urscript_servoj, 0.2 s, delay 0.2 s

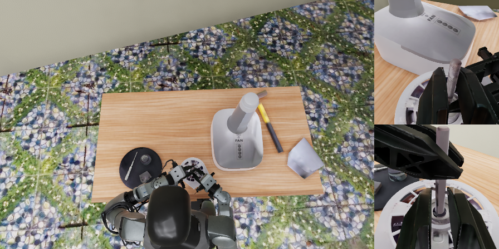R joints 14 -7 4 -23 2 -3 46, 214 -57 157, 68 71 -14, 72 -69 -1, 12. L joints -29 43 -46 -38 -40 27 4, 218 -57 190, 44 -86 -27, -89 -46 1, 10. Camera 66 -42 1169, 34 1 -94, 0 -100 -1
servoj([0.2471, -0.1296, 0.0671, -0.4008, 0.0365, -0.0601, 0.8017]) # right
rq_move(216) # right
servoj([-0.5029, 0.7590, -0.8104, -0.6676, -0.7056, 0.4790, 0.0693]) # left
rq_move(224) # left

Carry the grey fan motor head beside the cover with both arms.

servoj([0.3077, -0.1152, 0.0884, -0.2602, 0.0109, -0.2482, 0.8046]) # right
rq_move(255) # right
servoj([-0.4036, 0.7635, -0.9068, -0.6321, -0.5718, 0.3710, 0.0664]) # left
rq_move(255) # left
